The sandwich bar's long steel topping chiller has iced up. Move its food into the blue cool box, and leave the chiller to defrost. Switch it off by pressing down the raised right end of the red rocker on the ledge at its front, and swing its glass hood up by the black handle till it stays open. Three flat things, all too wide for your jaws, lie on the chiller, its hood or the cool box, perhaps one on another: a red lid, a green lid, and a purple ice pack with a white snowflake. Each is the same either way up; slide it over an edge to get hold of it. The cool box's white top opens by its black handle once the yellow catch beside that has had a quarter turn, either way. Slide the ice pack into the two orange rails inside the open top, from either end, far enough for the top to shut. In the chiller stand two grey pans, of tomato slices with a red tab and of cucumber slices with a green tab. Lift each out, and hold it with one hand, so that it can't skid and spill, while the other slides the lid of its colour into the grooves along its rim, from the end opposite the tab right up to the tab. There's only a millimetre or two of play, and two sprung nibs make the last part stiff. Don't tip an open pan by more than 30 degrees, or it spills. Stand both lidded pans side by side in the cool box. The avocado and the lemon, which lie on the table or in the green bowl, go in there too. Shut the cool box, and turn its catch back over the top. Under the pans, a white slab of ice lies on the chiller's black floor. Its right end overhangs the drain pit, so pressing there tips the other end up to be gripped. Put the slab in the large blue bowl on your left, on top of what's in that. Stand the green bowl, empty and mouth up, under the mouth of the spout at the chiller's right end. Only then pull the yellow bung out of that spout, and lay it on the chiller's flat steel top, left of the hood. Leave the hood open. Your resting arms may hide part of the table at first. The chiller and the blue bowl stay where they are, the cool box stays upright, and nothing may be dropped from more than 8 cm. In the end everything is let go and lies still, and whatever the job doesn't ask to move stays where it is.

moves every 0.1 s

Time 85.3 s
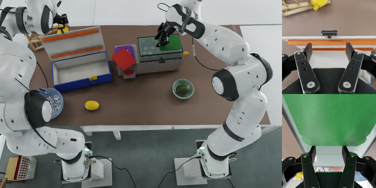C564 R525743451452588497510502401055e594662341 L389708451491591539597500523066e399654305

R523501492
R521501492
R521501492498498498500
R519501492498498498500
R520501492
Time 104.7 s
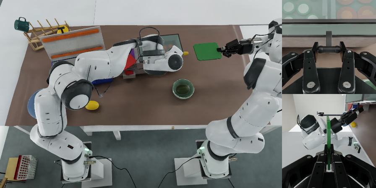C564 R602717415401500487500600500007e623660337 L532757426493582557599500511043e432669339

hold
hold
hold
hold
L500491502501500501490
L500483503503500501490
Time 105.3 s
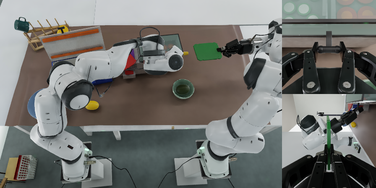C564 R602717415401500487500600500007e623660337 L532756426493581558599501512043e432669339

L499474506504500501490
L499467508506500500490
L499458512508501500490
L499451516509501500490
L498447521511502500490
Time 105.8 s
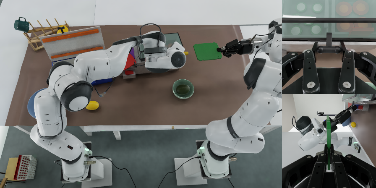C564 R602717415401500487500600500007e623660337 L532747428490579561599502513043e432669338

L498447524511502500490
L498450527512502500490
L497454529511502500490
L497458531511502500490
L497461532510502501490
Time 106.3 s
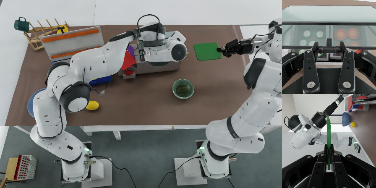C564 R602717415401500487500600500007e623660337 L531732437490572569599501513043e432668337

L497465534510502501490
L497467535510501501490
L497470538510501501490
L496472540510501501490
L496475543510501501490
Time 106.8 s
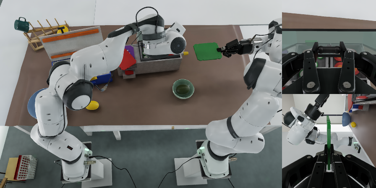C564 R602717415401500487500600500007e623660337 L529722449490564576599501513043e433669339

L496478545510501501490
L496482547510502501490
L496485548510502501490
L496489549510502501490
L496493549510502501490
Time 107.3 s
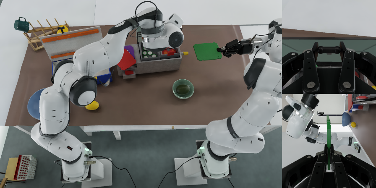C564 R602717415401500487500600500007e623660337 L527716466489554583599501513043e435675345

L496497548509501501490
L496501547509501501490
L497504543508501500490
L497506539507501500490
L498506528505501499490
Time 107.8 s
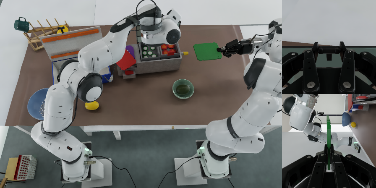C564 R602717415401500487500600500007e623660337 L526716480488546588599502513043e438681351

L499507524505501499490
L499507521504501499490
L499508519504501499490
L500507517504501499490
L500507515504502498490
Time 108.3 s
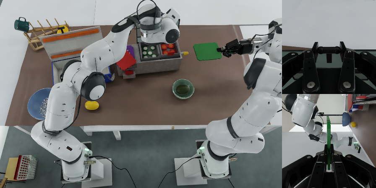C564 R602717415401500487500600500007e623660337 L525717486487543589599503513043e440685353

L500507514503502498490
L500508514503502498490
L500508514503501498490
L500509515503501498490
L500508513503501498490
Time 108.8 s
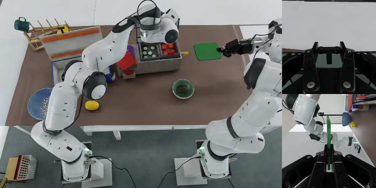C564 R602717415401500487500600500007e623660337 L525718489487541590599503513043e441686355

L501507510502501498490
L501506508502501498490
L501505506501501497490
L501505505501502497490
L501504504501502497490
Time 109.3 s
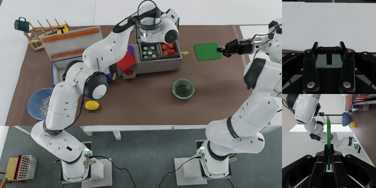C564 R602717415401500487500600500007e623660337 L524719490487540591599503513043e441688356

L501504504501502497490
L501504503
L501503501
L502502499
L502501497
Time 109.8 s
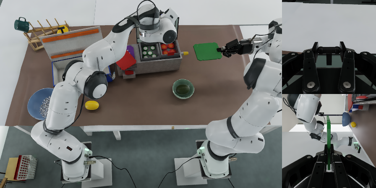C564 R602717415401500487500600500007e623660337 L524720492489539591599501512043e441688356

L502501496
L502501496
L502501496
L502501496
L502501496
L502501496
L502501496500500500523
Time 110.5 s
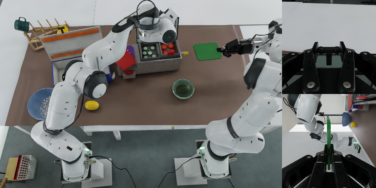C564 R602717415401500487500600500007e623660337 L524720492489539591599501511043e440688356

L502501496500500500523
L502501496500500500523
L500501497499500501518
L492499502500499503505
L489499505500498503500
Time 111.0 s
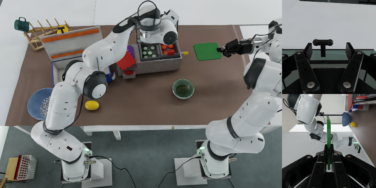C564 R602717415401500487500600500007e623660337 L527720490492540591599498510066e441688356

L489499505500498503500
L491500504500498503500
L494500502
L498500500
hold
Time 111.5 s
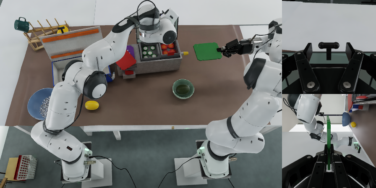C564 R602717415401500487500600500007e623660337 L524720492489540591599500512066e440687356

hold
L502495489
L504491479
L504487466498503501466
L503485457497505501466
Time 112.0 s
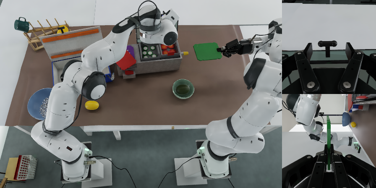C564 R602717415401500487500600500007e623660337 L526718488490539591599502510065e440685354

L498490461494511503467
L494498469490516505482
L490505478488521506500
L488508485487523507500
L490509487487524506500
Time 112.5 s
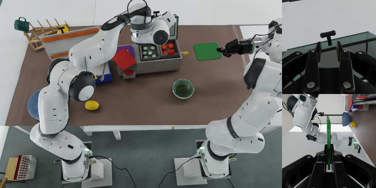C564 R602717415401500487500600500007e623660337 L524715479503547588599511492032e431674348

L493508486487524506500
L496506484488524506500
L498505484488524506500
L499503484489524506500
L499501485489524506500
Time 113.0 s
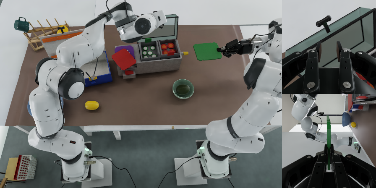C564 R602717416401500487500600500007e623660337 L520719474522564574589518458032e421670347

L498500486489524505500
L498498487489524505500
L497497489490524504500
L497497490490523504500
L498497491489523504500
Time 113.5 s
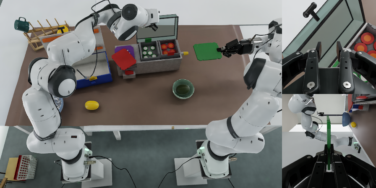C564 R602717416401500487500600500007e623660337 L517721469533575557571520433032e414669347

L499497493489523504500
L501495496488523503500
L502492500488523502500
L503490502488523501500
L503489503487523500500
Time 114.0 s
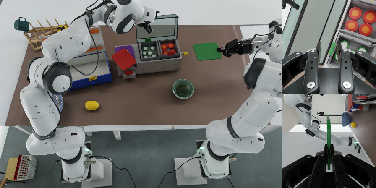C564 R602717416401500487500600500007e623660337 L513724462534588533543517411032e410671352

L503489504487523499500
L502489504487523499500
L504497506487521498500
L506505506488519497500
L509513508491513495500
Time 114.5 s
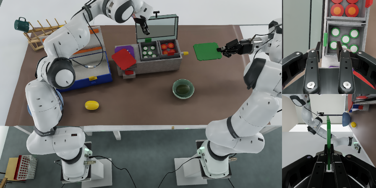C564 R602717416401500487500600500007e623660337 L511727458531595511516506401032e412679360

L509516511493507493500
L507515512496503493500
L505510512497502494500
L504502512498501494500
L504500512499500494500
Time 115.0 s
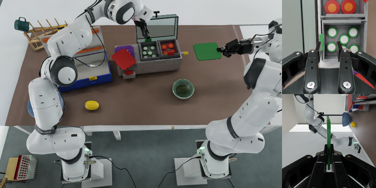C564 R602717416401500487500600500007e623660337 L511735458531595504510501401032e413683364

L504500512500499494500
L504501512500499494500
L504503512500499494500
L503505513500498494500
L502504513500498494500
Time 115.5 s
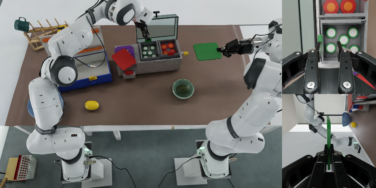C564 R602717416401500487500600500007e623660337 L512737457531595503510500400032e413683364

L502502514500498494500
L502498513500498494500
L502495514501498494500
L502494514501498494500
L502494513501498494500
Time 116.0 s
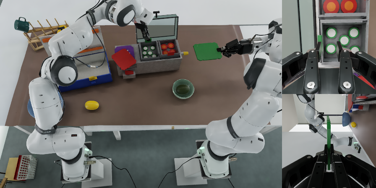C564 R602717416401500487500600500007e623660337 L512739457531595503510500400032e412684365

L501495513501498494500
L501496511500499495500
L501497507499499496500
L502498503499500497500
L503497501
